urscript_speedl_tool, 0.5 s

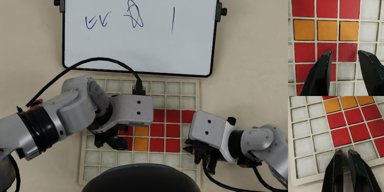R 98 850 262, -69 70 19, 26 -1 97, 8. L -21 841 274, 38 92 -11, -1 -12 -99, 33. Camera 864, 2 92 39, 100 -2 0

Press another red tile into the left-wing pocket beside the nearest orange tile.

speedl(in_tool([0.000, 0.000, 0.000, 0.00, 0.00, 0.00]), a=5) # right
rq_move(230) # right
speedl(in_tool([0.005, 0.000, -0.015, 0.00, 0.00, 0.00]), a=5) # left
rq_move(152) # left
